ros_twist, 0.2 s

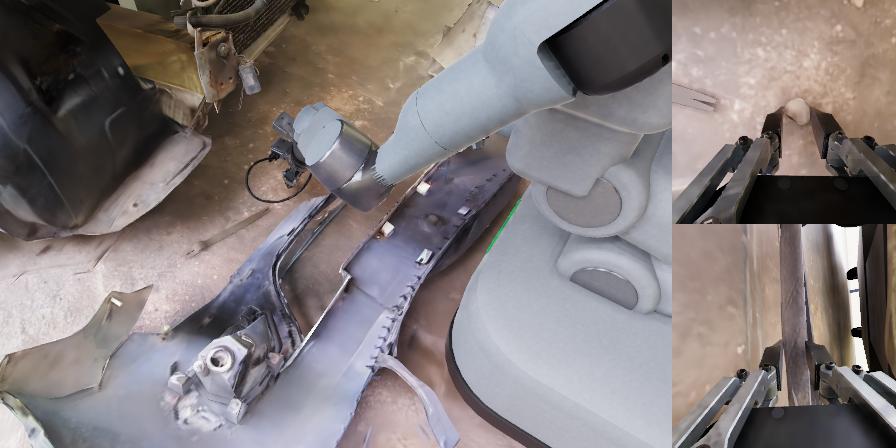R 415 -262 63, 84 34 -42, 45 -3 89, 23. L 574 2 33, 42 -14 -90, 2 -99 16, 26. Camera -46 689 954, 37 -53 -76, -82 -57 0

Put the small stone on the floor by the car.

right_twist: {linear: {x: 0.001, y: -0.003, z: -0.039}, angular: {x: 0.01, y: 0.14, z: 0.02}}
right_gripper: {position: 0.000}
left_twist: {linear: {x: 0.001, y: 0.000, z: 0.001}, angular: {x: 0.00, y: 0.00, z: 0.00}}
left_gripper: {position: 0.000}
